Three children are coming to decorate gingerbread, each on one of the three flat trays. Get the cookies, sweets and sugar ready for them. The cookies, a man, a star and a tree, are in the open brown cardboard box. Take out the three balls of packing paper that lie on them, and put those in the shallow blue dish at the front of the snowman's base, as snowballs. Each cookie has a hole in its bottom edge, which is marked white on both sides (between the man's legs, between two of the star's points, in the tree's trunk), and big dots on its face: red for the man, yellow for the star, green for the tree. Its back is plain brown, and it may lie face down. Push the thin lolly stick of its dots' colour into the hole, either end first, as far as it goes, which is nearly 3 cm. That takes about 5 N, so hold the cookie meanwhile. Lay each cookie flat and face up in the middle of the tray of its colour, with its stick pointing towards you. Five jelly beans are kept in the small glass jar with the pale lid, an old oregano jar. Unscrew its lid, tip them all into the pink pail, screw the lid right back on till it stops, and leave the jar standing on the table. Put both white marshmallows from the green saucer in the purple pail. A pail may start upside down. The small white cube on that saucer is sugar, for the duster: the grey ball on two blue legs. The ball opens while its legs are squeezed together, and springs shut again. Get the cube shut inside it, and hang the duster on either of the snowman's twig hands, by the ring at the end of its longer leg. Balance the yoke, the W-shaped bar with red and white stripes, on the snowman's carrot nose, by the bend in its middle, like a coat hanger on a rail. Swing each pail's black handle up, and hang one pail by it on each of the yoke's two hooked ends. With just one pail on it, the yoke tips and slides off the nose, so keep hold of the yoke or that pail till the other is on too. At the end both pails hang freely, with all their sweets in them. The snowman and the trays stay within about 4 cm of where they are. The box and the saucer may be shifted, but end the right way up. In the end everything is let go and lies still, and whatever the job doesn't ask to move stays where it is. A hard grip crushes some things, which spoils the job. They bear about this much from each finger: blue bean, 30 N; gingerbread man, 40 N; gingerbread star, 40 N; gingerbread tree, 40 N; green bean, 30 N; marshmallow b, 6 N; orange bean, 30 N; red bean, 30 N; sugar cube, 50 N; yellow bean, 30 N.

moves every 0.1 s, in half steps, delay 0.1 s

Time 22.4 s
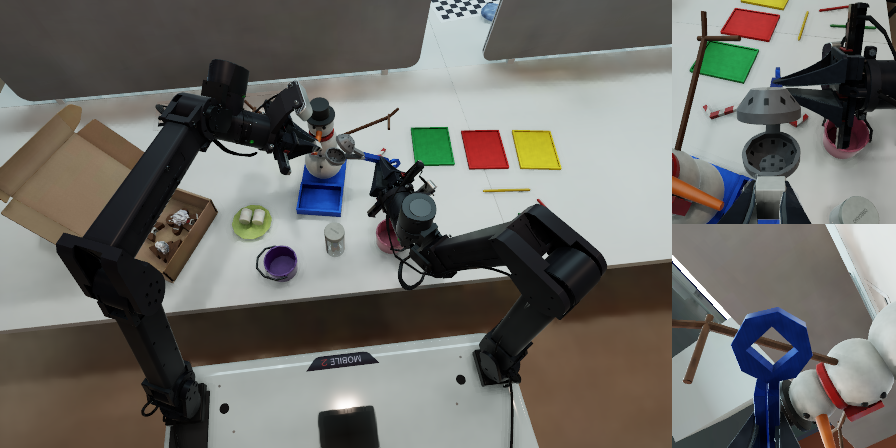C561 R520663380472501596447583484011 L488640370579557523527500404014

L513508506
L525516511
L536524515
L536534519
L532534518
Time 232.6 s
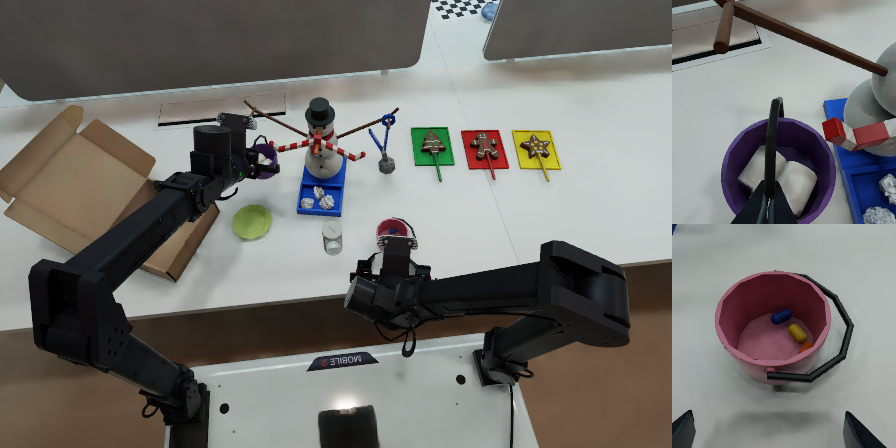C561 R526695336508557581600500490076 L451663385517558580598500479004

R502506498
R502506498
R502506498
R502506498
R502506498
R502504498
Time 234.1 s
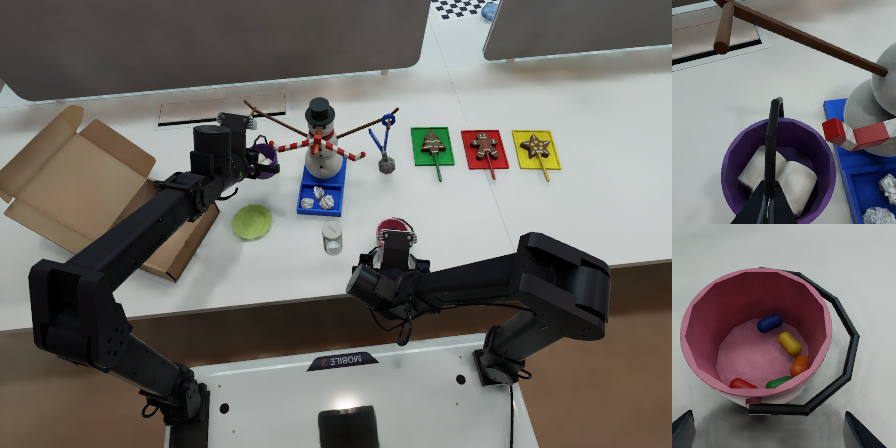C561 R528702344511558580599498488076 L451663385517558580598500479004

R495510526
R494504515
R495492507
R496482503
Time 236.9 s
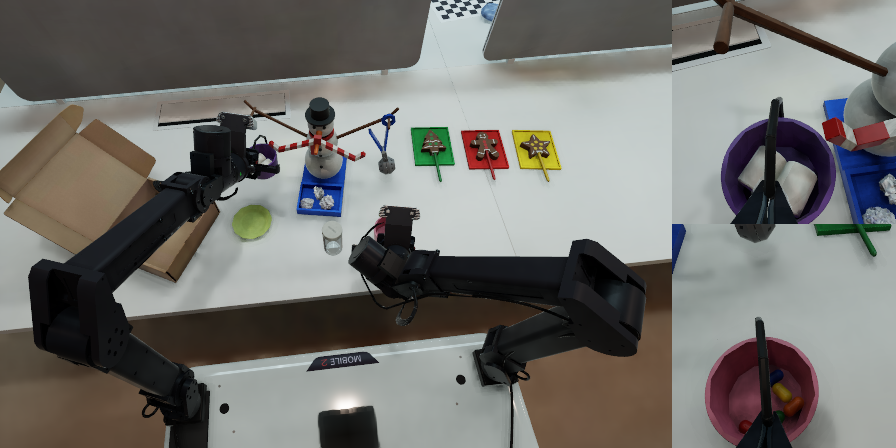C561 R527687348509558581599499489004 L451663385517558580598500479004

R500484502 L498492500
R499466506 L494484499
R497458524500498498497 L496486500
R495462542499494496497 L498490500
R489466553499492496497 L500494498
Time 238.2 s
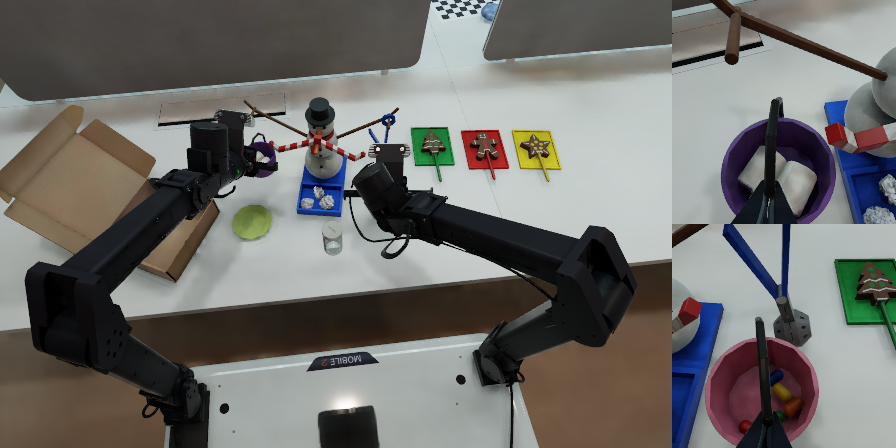C561 R522669372502558582600498499004 L451662385517558580598500479004

R491488527500494502497
R492492519
R492492515
R492492513
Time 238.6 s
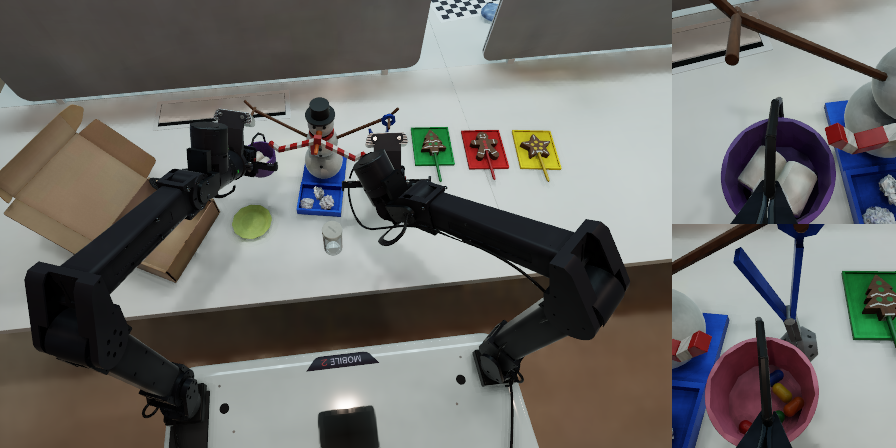C561 R520667376500558582600498501004 L451662385517558580598500479004

R494494513
R494496513498496500497
R494494513
R495496509
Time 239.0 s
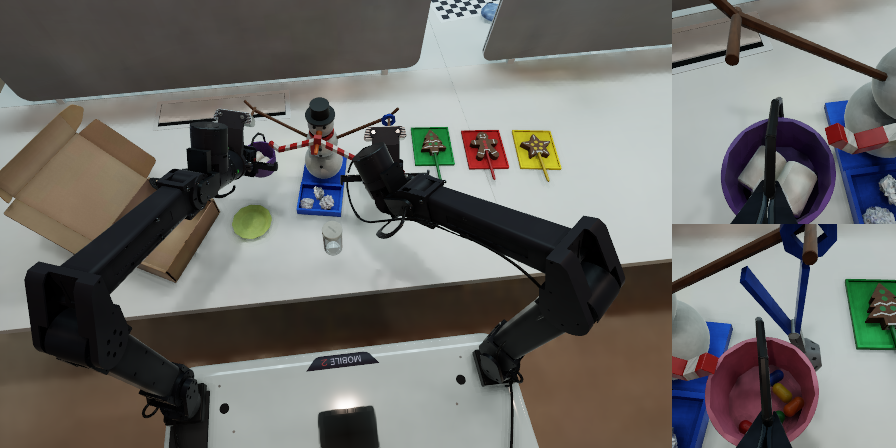C561 R520666378499558582600498502004 L451662385517558580598500479004

R496500503
R496502501
R496502501
hold
hold
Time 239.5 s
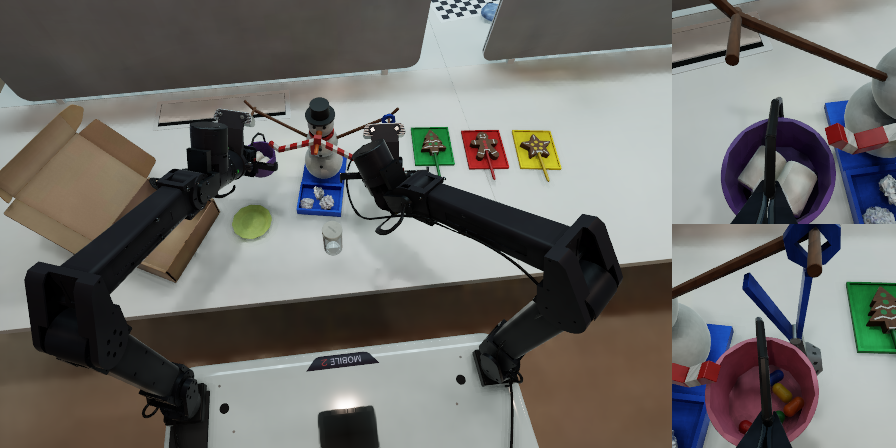C561 R519665379499558581600498503004 L451662385517558580598500479004

hold
hold
hold
hold
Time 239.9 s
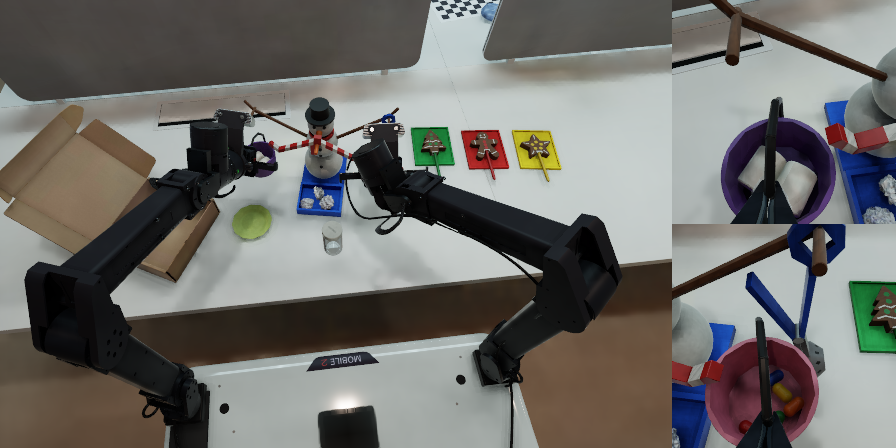C561 R519666379498558581600498503004 L451662385517558580598500479005

R494500501 L512502499
R488502501 L524504501
R476504499 L542504501
R470506500 L548508504
R480504500 L534508502
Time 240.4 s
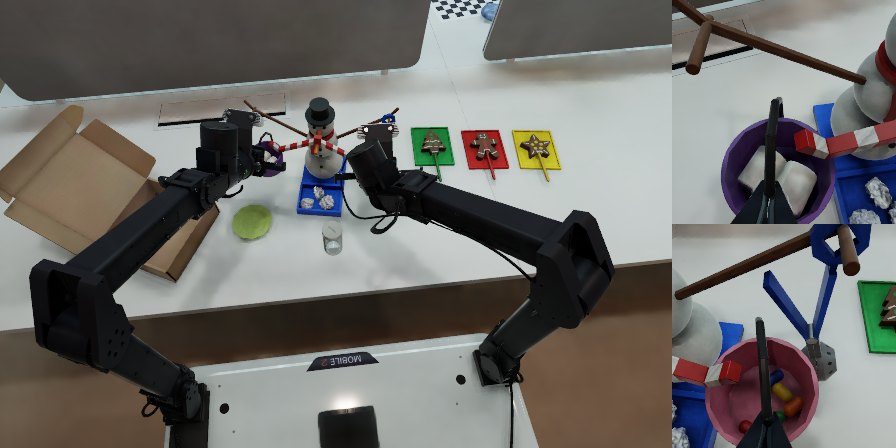C561 R515666380497559581600499505004 L456661385518558580597501478005

R482502500 L526512501
R480500502 L524514503
R482500502 L522512503
R488502501 L512516503
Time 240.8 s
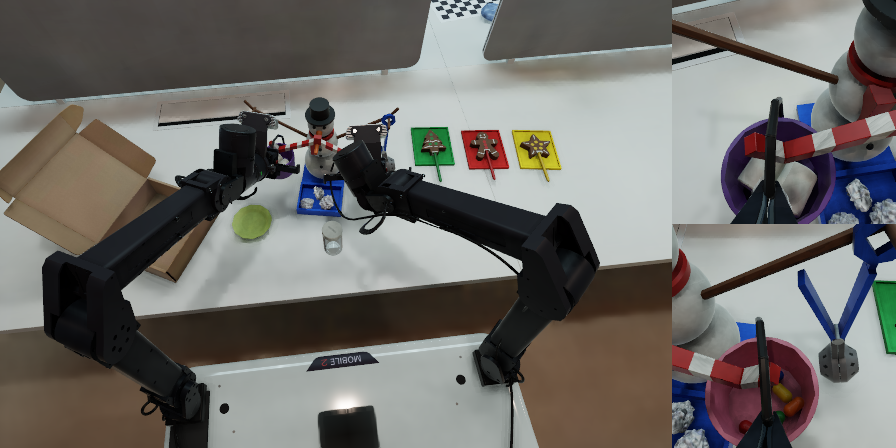C561 R510667380497559581600499505004 L462663384518558579597501478005

R490504501 L505518505
R490504501 L504522502
R494502499 L502520500
R500504500 L502518500
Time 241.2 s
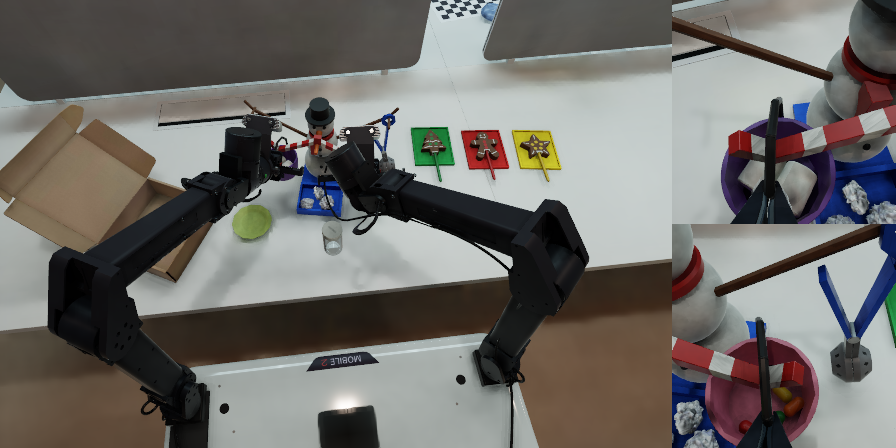C561 R508668380497559581600498505004 L463665385518558580598501478005

R502510500 L502520502
R502510500 L502522502
R506506499 L502520500
R508502499 L502516500
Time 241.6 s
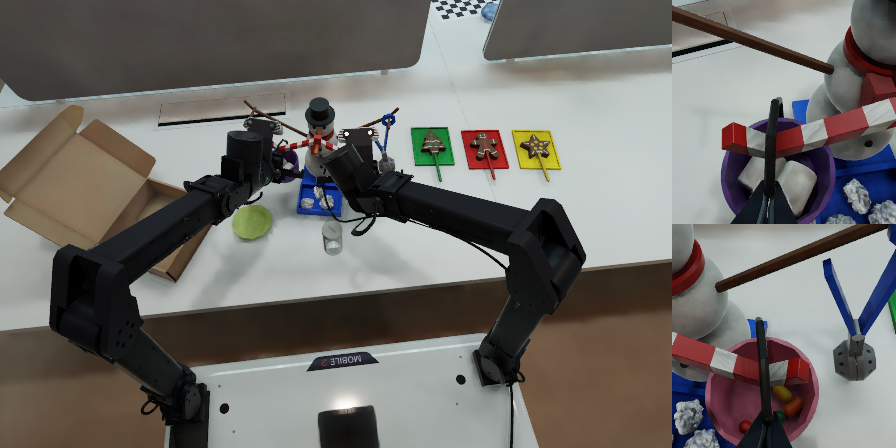C561 R507670380497559581600498505004 L463667385518558580598501478005

R508500499 L502512500
R506498499 L502510502
R506496501502502502519 L502510502500498500519
R506494501504502502519 L502510500500498500519
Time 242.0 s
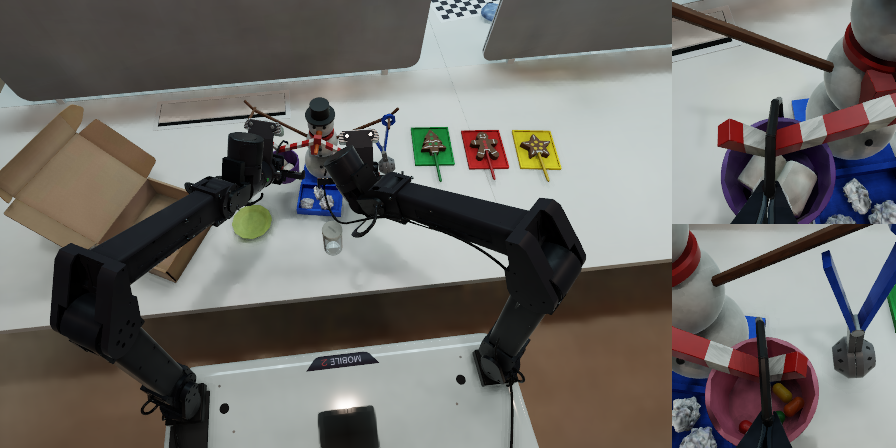C561 R508670380498559581600498504009 L464668385518557580598501478009

R504496499502502500513 L500506500498498500513
L498508498
L498506498
L498504498
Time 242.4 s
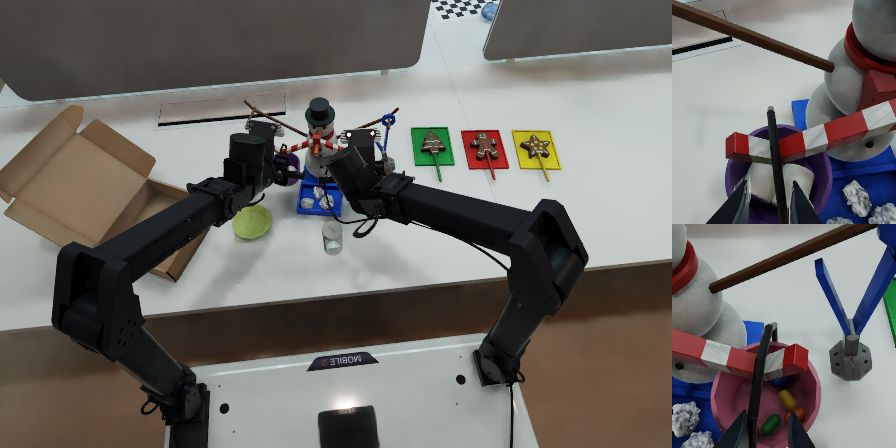C561 R508670380498558581600499504022 L464668385517557580598500479022

hold
hold
hold
hold
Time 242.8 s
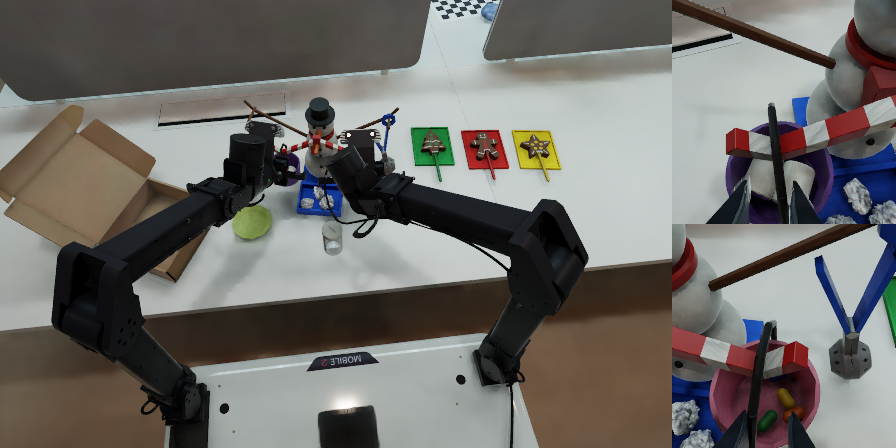C561 R508670380498558581600498504022 L464669385517558580598500479022

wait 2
R501492490 L499492492
R500486480 L496486481
R501472460500500502507 L491470459502500500507
R505464446500500502507 L489460444502500500507
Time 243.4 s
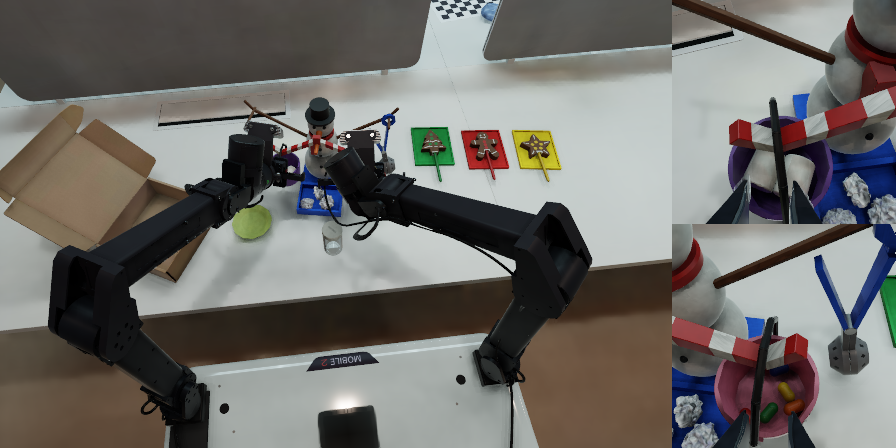C561 R508668377498558581600498504024 L463667382517558580598500479023

R505460440500500500510 L489456440500500500510
R507464440500502498507 L487460440500500500507
R506476454 L490476452
R506480470 L492484469
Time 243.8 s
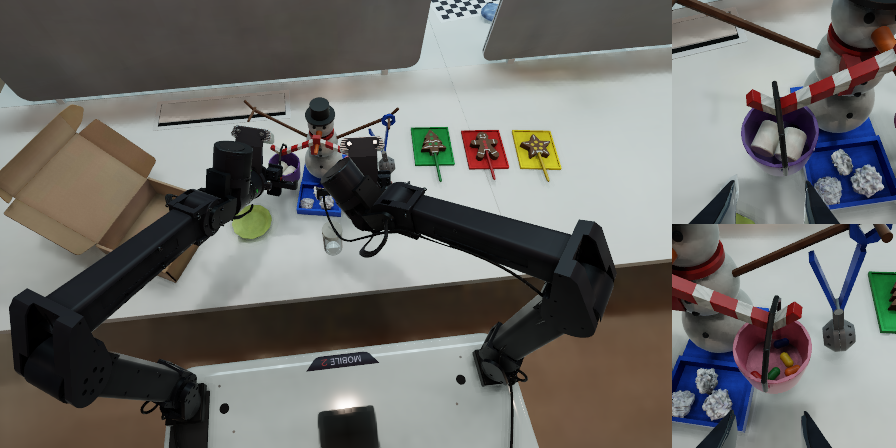C561 R508659365497558582600498504035 L461658371517557581598500479034

R503490488 L496496483
R502496496 L499500492
L500502496
hold
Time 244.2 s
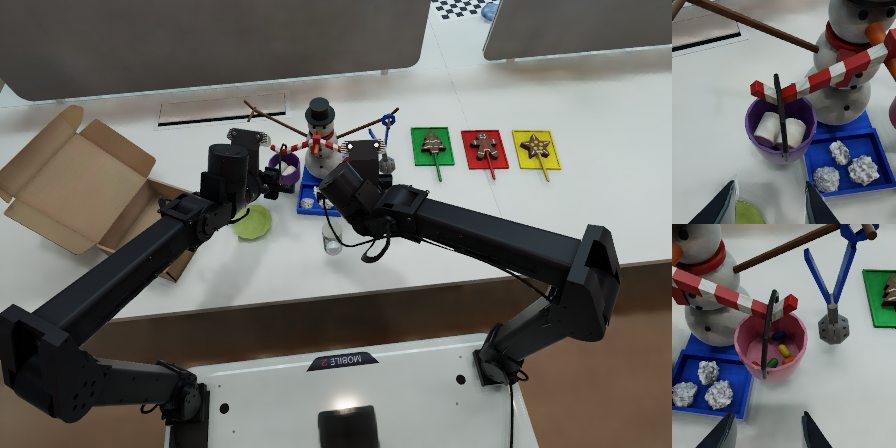C561 R509658363498558581600498504035 L460657369517557580598500479034

hold
hold
hold
hold
hold
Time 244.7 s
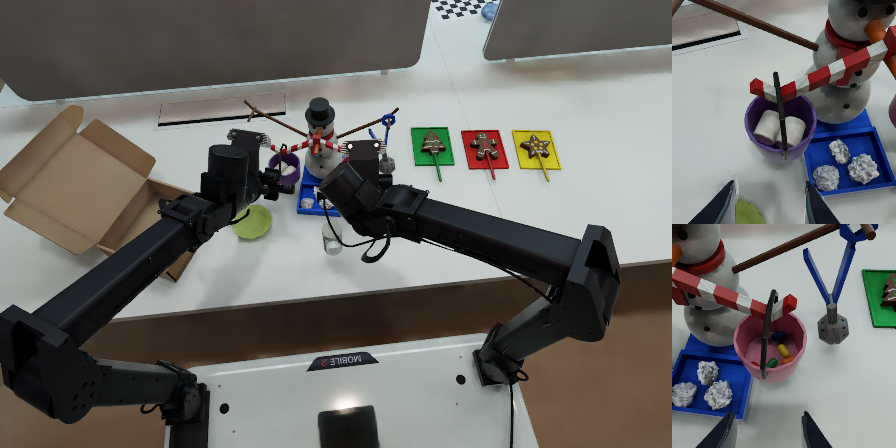C561 R509658363498558582600498503035 L460657369517557580598500479034

hold
hold
hold
hold
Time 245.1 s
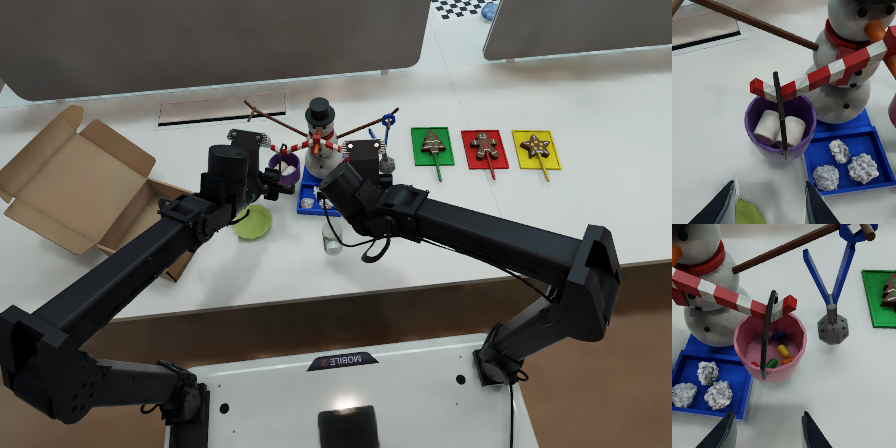C561 R509658363498558582600498503035 L460657369517557580598500479034

hold
hold
hold
hold
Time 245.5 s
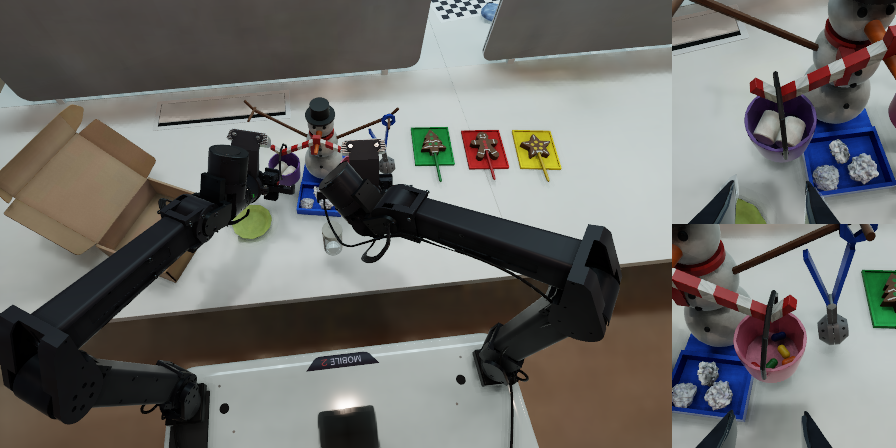C561 R509658363498558582600498503035 L460657369517557580598500479034

done
